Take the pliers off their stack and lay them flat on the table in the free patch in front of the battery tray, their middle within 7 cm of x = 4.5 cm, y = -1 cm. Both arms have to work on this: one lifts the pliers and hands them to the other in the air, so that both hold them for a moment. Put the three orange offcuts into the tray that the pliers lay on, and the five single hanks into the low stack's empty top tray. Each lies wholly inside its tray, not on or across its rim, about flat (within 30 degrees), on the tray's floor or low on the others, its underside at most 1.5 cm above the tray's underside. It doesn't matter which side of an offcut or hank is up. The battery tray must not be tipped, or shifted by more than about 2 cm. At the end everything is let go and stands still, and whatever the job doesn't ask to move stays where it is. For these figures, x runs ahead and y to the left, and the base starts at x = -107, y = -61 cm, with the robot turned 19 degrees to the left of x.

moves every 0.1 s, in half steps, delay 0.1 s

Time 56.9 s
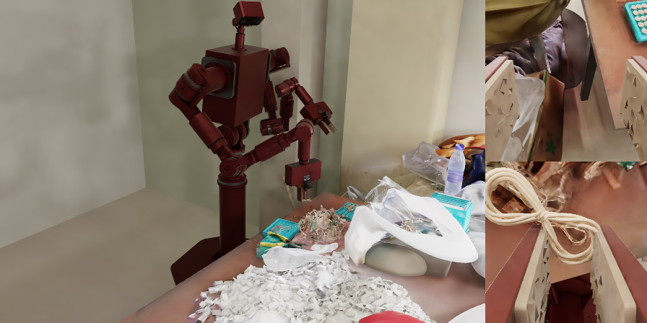C520 R561694670500600500417500444014e500659670 L602654761553564445428500431037e554668838 E466557

R497496494
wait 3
R498500499e500500500
R497502494500496500490e497502498
R495508485500488500490e491504495
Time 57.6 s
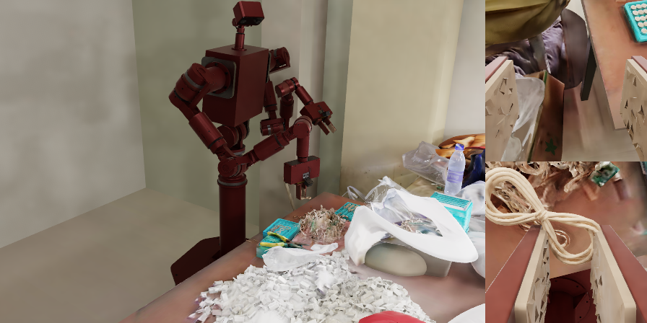C520 R560691667501600500419501442014e500658667 L602654761553564445428500431037e554668837 E466557

R490512481500484500490e488506493
R486514476502480501490e484506491
R485516471502476501490e481508489
R483518465501474498490e478508490
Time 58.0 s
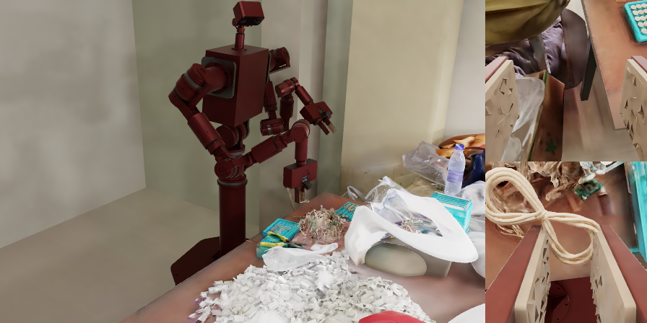C520 R558694662501600501428501430014e497659665 L602654761553564445428500431037e554668838 E466557

R479520460501472498490e474510490
R475520458500470500490e473508487
R474520457500468500490e473508487
R472522456500466500490e470508488
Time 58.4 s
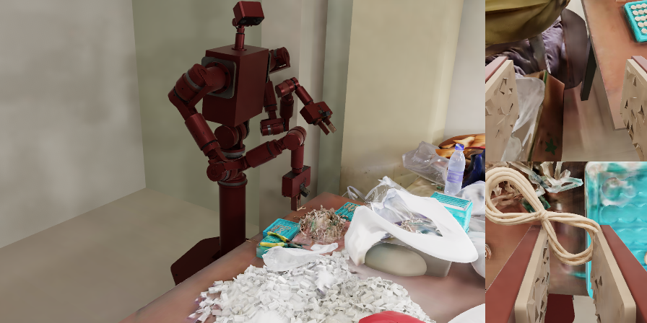C520 R553698654501600502447502415014e492661663 L602654761553564445428500431037e554668838 E466557

R470522455500466500490e470508488
R469520453500468500490e470508488
R468518454498470499490e470506488
R468516459498470499490e470506488
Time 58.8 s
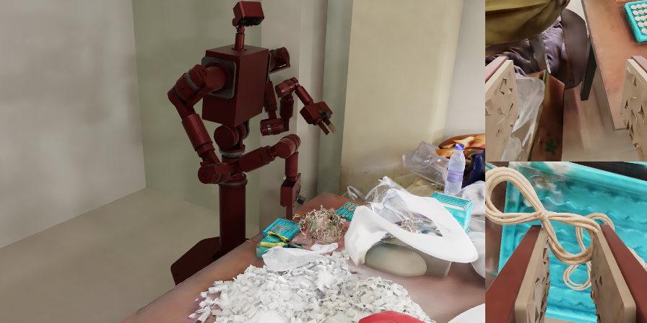C520 R547702644501600501471502404014e486663660 L602654761553564445428500431037e554668838 E466557

R472514461498472499490e474504490
R474512465497476501490e478504490
R476512470499480502490e482502492
R480508475500484500490e485502494
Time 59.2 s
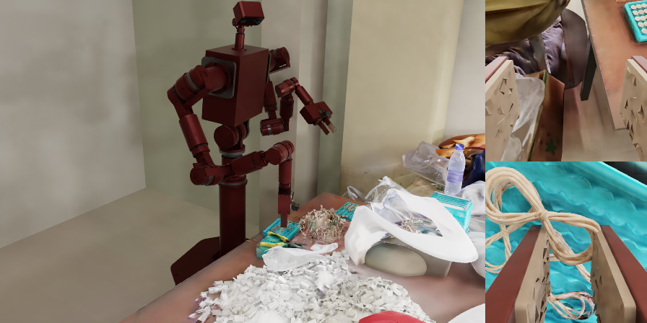C520 R541705636501600500492500400014e480664658 L602654761553564445428500431037e554668838 E466557

R485506482498488499490e489502496
R492504491499494502490e492500498
R498502496e499500497
hold
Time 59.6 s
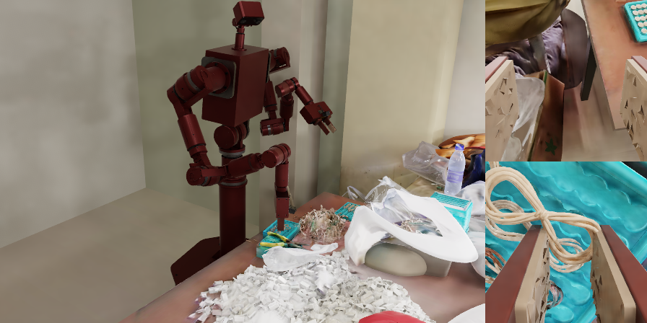C520 R538707633500600500499500400014e478664657 L602654761553564445428500431037e554668838 E466557

hold
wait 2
R504502500499498497490
R512504500499496497490
R509508500
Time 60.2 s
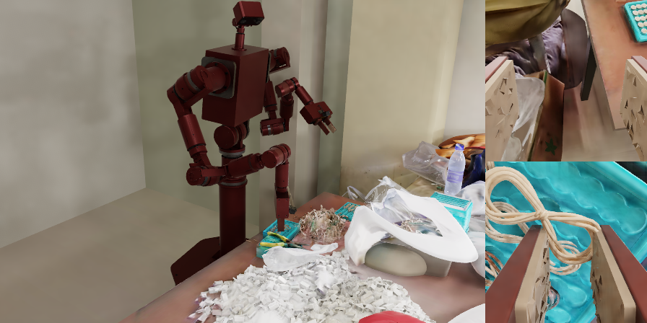C520 R539707633501600500500500400014e478664657 L602654761553564445428500431037e554668838 E466557

R503512499
R500508500500500500514
R499502502500500500514
R500500500500500500505
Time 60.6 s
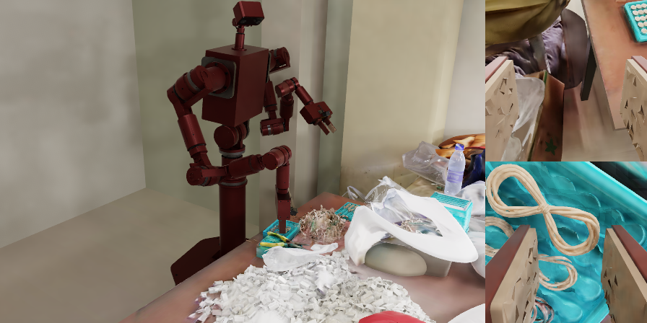C520 R540708632502600499500499400026e478664657 L602654761553564445428500431037e554668838 E466557

hold
hold
hold
R501476505500498500504
R506452510500496500500
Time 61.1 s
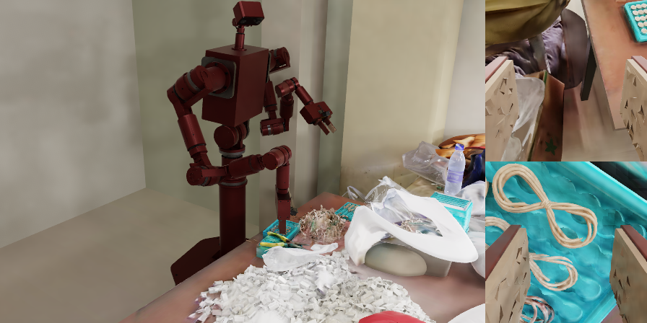C520 R539708633501600500501500400030e479664657 L602654761553564445428500431037e554668837 E466557

R514454524500490500500
R520460537500484500500
R512478523500490500500
R504494505
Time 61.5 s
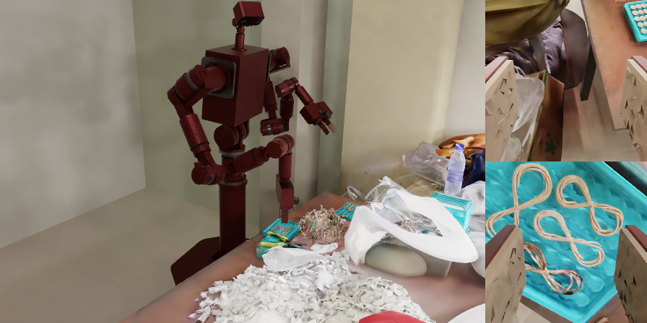C520 R542699638501600499508499400032e482662657 L602654761553564444428500431037e554668837 E466557

hold
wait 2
R513508521e508502514
R543524575502498501500e528506544
R572536633503496502500e551508577
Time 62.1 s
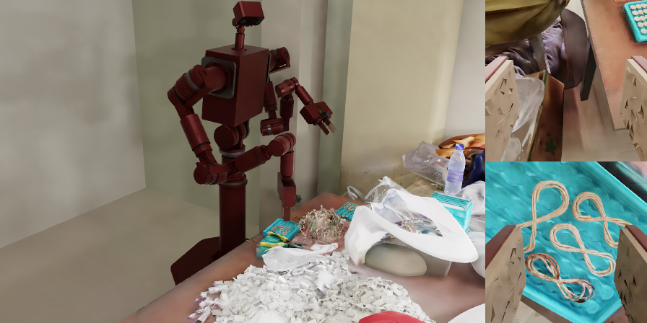C520 R545700643501600500509500400032e485662660 L602654761553564444427500431037e554668837 E466557

R581532661502494501500e558504592
R573520656498490499500e551498589
R548510603498494499500e533496560
R519502543e513498526
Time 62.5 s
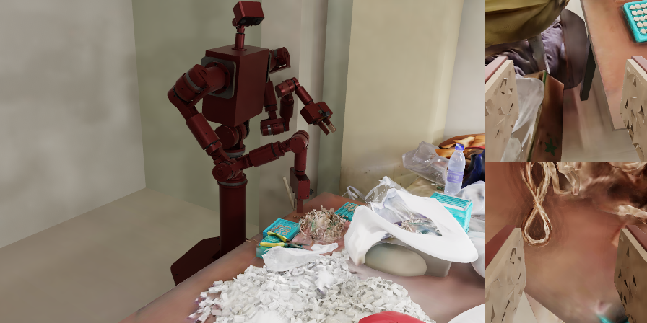C520 R559706673500600500513500401032e494663676 L602654761553564444427500431037e554668837 E466557

R502500508
hold
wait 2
R495506497500502500500
R489514496498506499500
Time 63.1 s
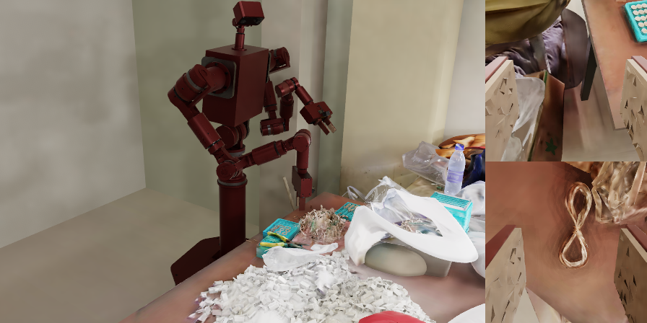C520 R561706677500600500514500401032e496663679 L602654761553564445428500431037e554668838 E466557

R486516497498508499500
R486516497500506500500
R486516497500506500500
R486516497500508500500
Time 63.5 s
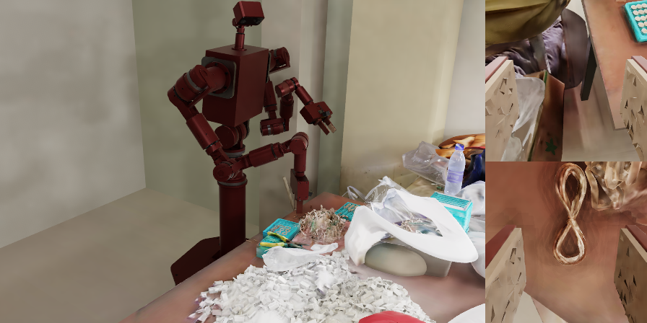C520 R558710676501600499509499400032e493665679 L602654761553564445428500431037e554668838 E466557

R486518497500506500500
R489518496500506500500
R494520499
R498522499
